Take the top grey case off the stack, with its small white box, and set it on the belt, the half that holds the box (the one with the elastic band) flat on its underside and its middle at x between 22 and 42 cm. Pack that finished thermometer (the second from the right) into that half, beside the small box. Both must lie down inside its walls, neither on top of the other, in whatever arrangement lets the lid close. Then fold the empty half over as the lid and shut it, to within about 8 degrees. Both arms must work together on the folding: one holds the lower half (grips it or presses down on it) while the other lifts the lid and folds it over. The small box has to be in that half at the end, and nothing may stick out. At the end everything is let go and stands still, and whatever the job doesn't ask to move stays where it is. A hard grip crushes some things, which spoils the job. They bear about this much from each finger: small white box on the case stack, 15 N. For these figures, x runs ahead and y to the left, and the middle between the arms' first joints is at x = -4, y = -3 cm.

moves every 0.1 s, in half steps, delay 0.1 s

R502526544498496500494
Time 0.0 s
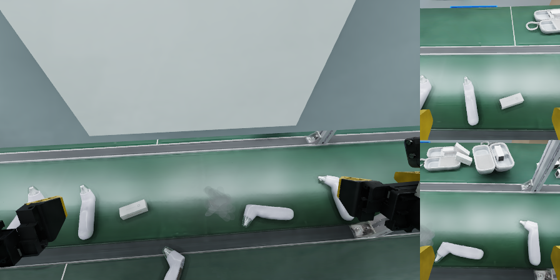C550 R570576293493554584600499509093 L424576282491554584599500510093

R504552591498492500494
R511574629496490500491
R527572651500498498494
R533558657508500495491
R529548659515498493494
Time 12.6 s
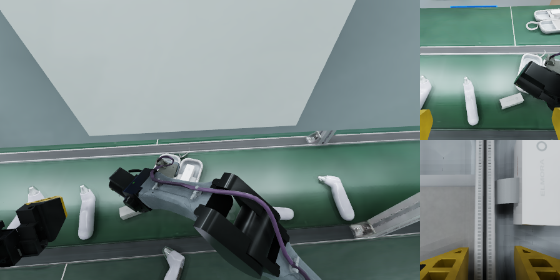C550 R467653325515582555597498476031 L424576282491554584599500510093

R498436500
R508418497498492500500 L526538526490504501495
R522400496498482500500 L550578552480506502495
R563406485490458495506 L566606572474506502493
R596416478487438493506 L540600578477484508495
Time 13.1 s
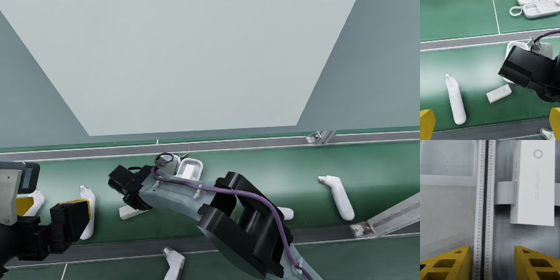C550 R470648323514584553599494484034 L438589287508565575600499491087

R606430479484420495508 L521592590481474510492
R594442484486410499505 L526592599483476509495
R580450485486404503507 L538590600485482507493
R574452482486400503505 L548588598490486505495
R572454480486398503507 L558582599490492505492
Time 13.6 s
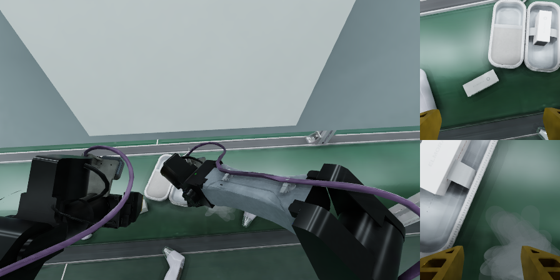C550 R499643317500592539594487531045 L448614301501583555600503493076

R576456474486396501505 L562578600490494503495
R581458469486394499507 L569572604484498503490
R585462463484392499500 L577556611480502500493
R594466456480392494506 L590534624470508501485
R599472446477390492500 L598532621454514500489
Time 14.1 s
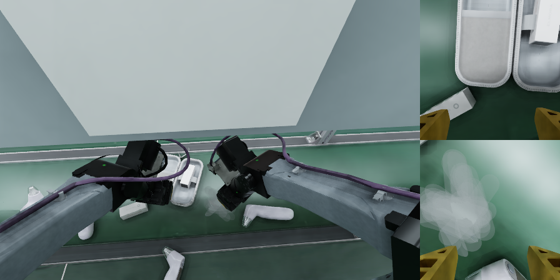C550 R521639316486596523564491576055 L462633320499593536599506488060

R604476438475390492507 L604532605438518503483
R604474434475390492505 L600540573421522505488
R565470447482416498500 L561532511433518506494
R521466462492442505500 L522522456447512506500
R490464477497464508500 L489508419459508509500
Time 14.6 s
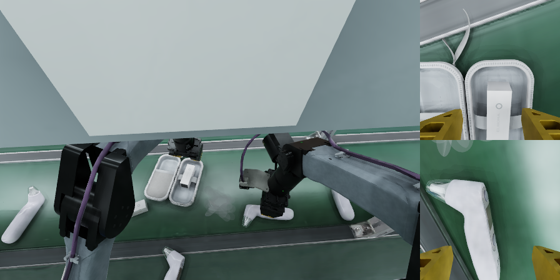C550 R541640309487599501519501598061 L480640345501599511598501478043

R483466485501480510500 L489496441473506506500
R483466491501488508500 L495494463482504502500
R485466493501494508500 L498494472486504501500
R486470495501496508500 L500494478490504501500
R488480495 L499498484492502501500
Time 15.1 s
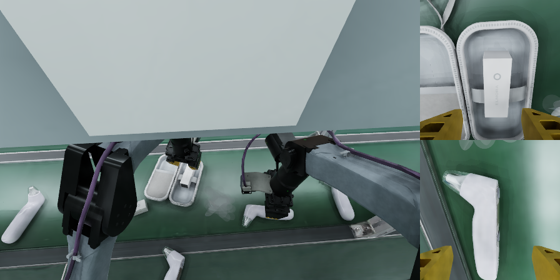C550 R539636308484599500511501599061 L479640339500600502597501477043

R493492493 L499500488
R496500496 L501500494
hold
hold
L502504502
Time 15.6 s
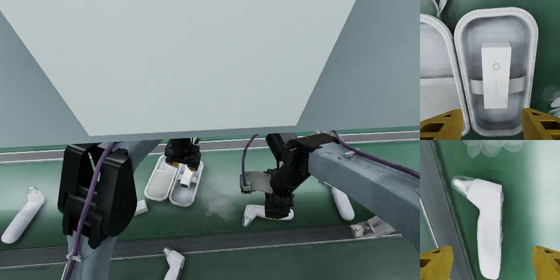C550 R539635307482598499510503599061 L479639337499600499597501476043

L502504502
L502502502
L500504502
L500504502
L500504502
L500504502
R498528498 L504522502
R494554496 L508540505
R495580492 L508556505
R497594492 L508570505
R498588500 L506566504
R498576506 L503556508
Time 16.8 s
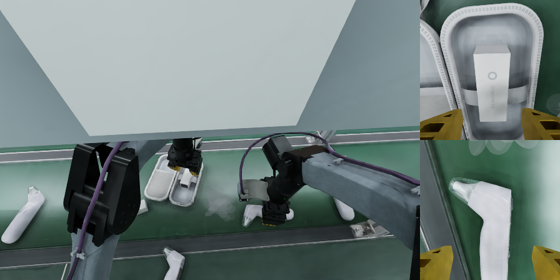C550 R538646305482598498509504600061 L479647336498600496597501475043

R497550508 L505536510506500499500
R500534504 L503522510506500499500
R500522500 L503514508506500499500
R502522494 L502514504
R503522490 L500514502
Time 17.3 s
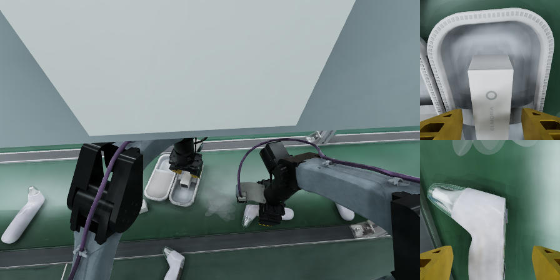C550 R537649307481598502509500600061 L480650337499600498597501475043

R505522488 L500510502
R505520488 L500506502
R503512492 L500502504
R502506498
hold
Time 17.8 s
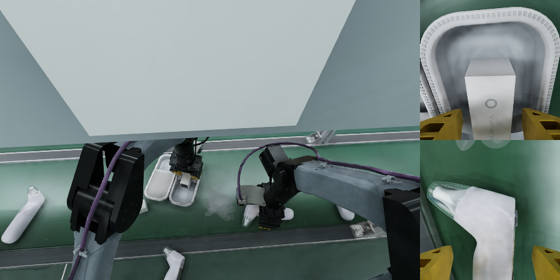C550 R538652306482598500510502599061 L480652338499600499597500475043

L500496500
L498496500
L498496500
L500496500
L500496500
L498496500
L500496500
R500500500500500498495 L500496500500498500495
R500500500500500498495 L500496500500498500495
R502500500500500498495 L500496500500500500495
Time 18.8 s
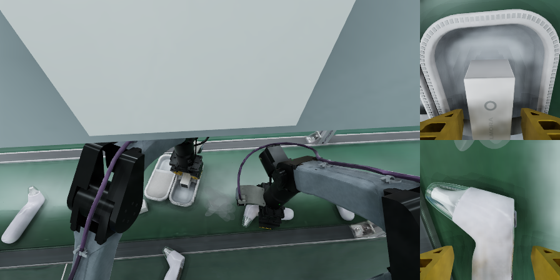C550 R537652306482598500510502599057 L480652338499600499597500475039

R502500500500500498495 L500496500500500500495
R502500500500500498495 L500496500500500500495
R502498500500500500495 L500496500500500500495
R500498500500500500495 L500496500500500500495
R500500500500500500495 L500496500500500500495
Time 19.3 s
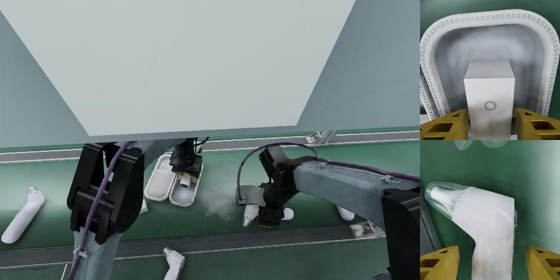C550 R538652306482598500510502599049 L480652338499600499597500475031

R500498500500500500495 L500496500500500500495
R500498500500500500495 L500496500
R500498500500500500495 L500496500
R500498500500500500495 L500496500
R500500500500500500495 L500496500
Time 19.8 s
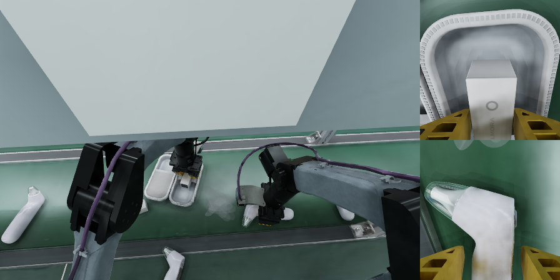C550 R538652306482598500510502599040 L480652338499600499597500475029

R500498500500500500495
R500498500500500500495
R500498500500500500495
R500498500500500500495
R500500500500500500495
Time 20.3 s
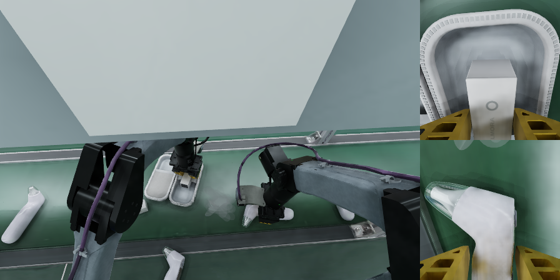C550 R538652306483598500510502599032 L480652338499600499597500475029

R500500500500500500495
R500498500500500500495
R500500500500500500495
R500500500500500500495
R500500500500500500509
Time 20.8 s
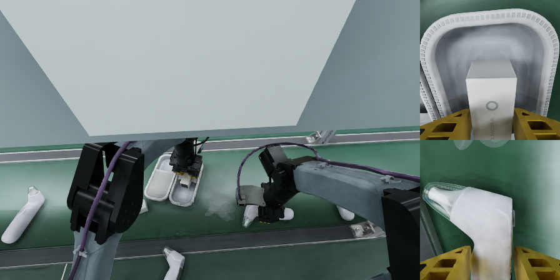C550 R538652306483598500510502599030 L480652338499600499597501475029

hold
L500484500
L500470500
L495470490500498500500
L488474477
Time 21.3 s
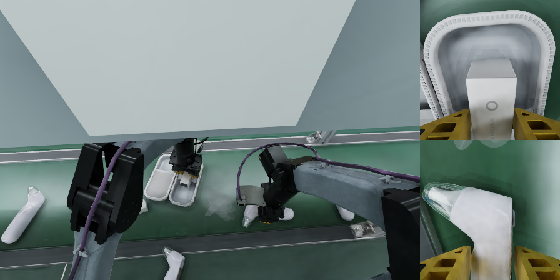C550 R538652306483598500510502599031 L480650338499600499597500475029

L481484462500494500500
L474498450498492502500
L472510451498492500500
L475514462502490498500
L480516480506492499500
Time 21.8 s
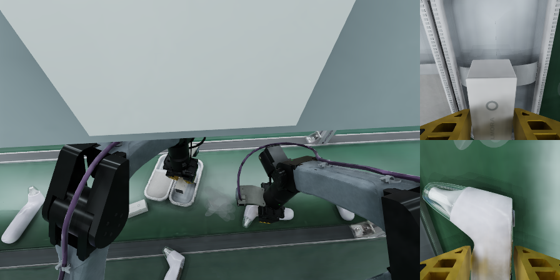C550 R538652306483598500510502599031 L476647328498600495597501477029

L482518495508492497500
L485522509508494497500
L485526513508494497500
L485522515506494497500
L489518513506496499500
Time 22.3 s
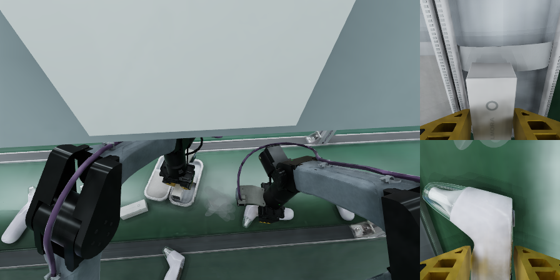C550 R538652306483598500510502599031 L474649326498600497598501478029

L491514511506496499500
L493514507
L493514507
L494514505
L493510507
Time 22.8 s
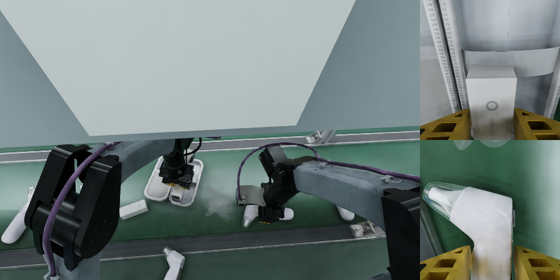C550 R538652306483598500510502599031 L474650326499600498598501479029

L495504508
L498500506
hold
hold
hold
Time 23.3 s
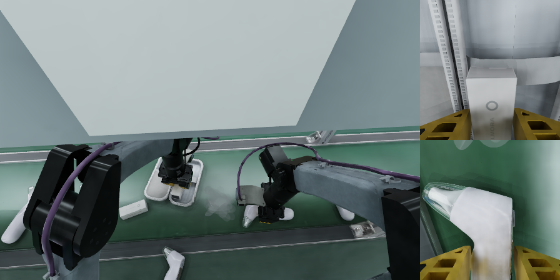C550 R538652306483598500510502599031 L473651327499600499598500480029

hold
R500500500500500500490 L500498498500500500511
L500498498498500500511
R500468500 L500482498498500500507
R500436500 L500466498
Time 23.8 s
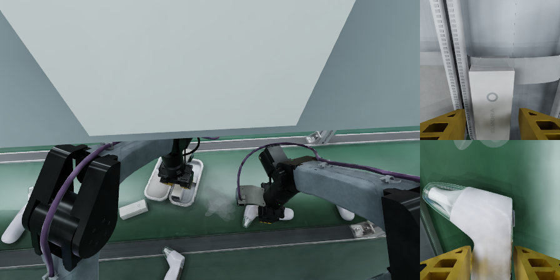C550 R538652305483598500510502599030 L473650327499600500598500480039

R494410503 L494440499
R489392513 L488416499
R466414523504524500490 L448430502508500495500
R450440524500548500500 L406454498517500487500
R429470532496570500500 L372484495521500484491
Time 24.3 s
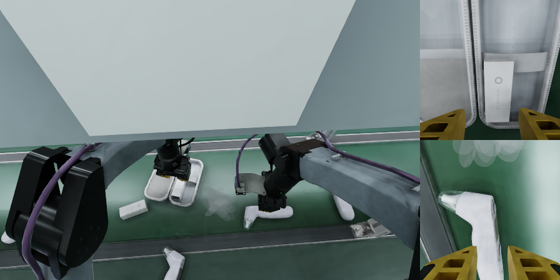C550 R533637309482598503516500599020 L467639328502600506599499484039

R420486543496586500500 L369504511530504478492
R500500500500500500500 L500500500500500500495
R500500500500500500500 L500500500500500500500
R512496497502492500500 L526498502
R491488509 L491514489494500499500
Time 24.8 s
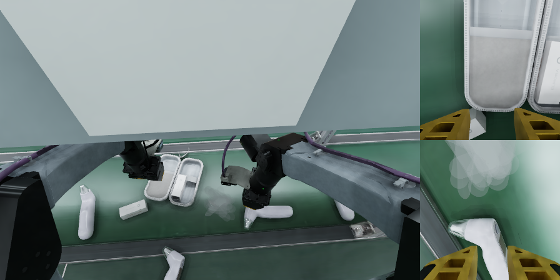C550 R527637310485599502533503594020 L455637326505599512599496488031

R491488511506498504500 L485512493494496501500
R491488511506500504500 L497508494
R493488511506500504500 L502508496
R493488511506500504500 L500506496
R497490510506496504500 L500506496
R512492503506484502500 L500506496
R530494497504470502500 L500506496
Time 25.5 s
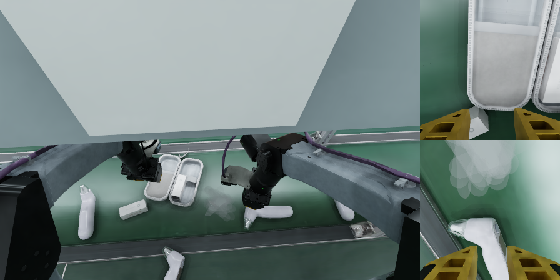C550 R527637310485599502531503595020 L452638326505599511599496490031

R545496486504456502500 L500506496
R558502477502450504500 L500506496
R555508463498448504500 L500506498
R539510461496456504500 L500506498
R521506470496468504500 L500506500
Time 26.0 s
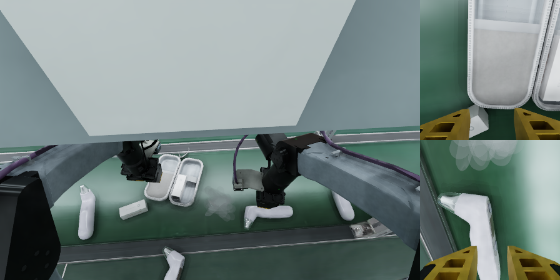C550 R536637309485599502508500600020 L452638326505599510599496490031

R508504477496480504500
R504504480496490504500
R504504480494494503500
R504504480494496503500
R504504480494498503500 L502498504
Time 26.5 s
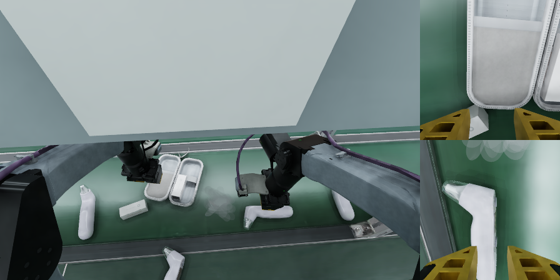C550 R537637308484599501500499600020 L452639325505599509599496490031

R505504482494498503500 L502498502
R503502488 L500498502
R501500494
R500500498
hold
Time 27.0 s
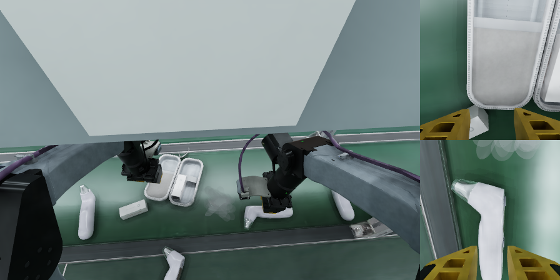C550 R537637306483598498499502600020 L452639326505599509599496490031

hold
hold
R502524500500502500540 L481500510513504493500
R502546500500502500540 L460500521523508486500
R502566502502502500524 L445502528534514481500
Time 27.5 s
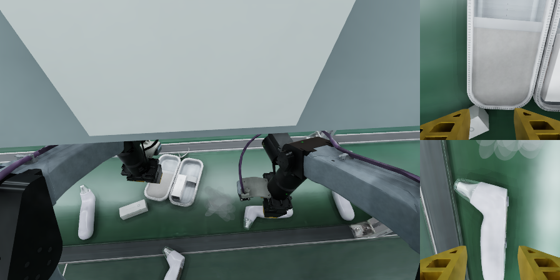C550 R538640303483598495499504600059 L450640325506599509599495489031

R497570516506500501500 L441494535544516476500
R494568526508500503500 L471480540542516479500
R493562530508500503500 L499474538535516487500
R493542530510500503500 L513476531527514490500
R494526528510500503500 L518478520521512492500
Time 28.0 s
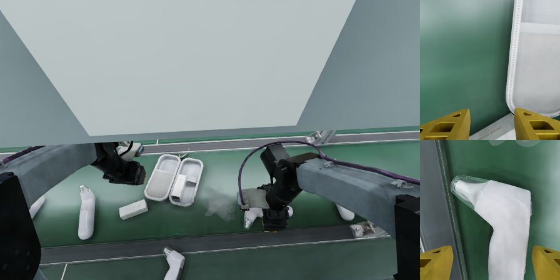C550 R538650302483598495499505600061 L440642328514597521599489487031

R494516524508500501500 L517480513517510493500
R494514520 L515482511514508495500
R497512516 L511484511512506495500
R497512514 L509490509508504497500
R497510510 L506496504
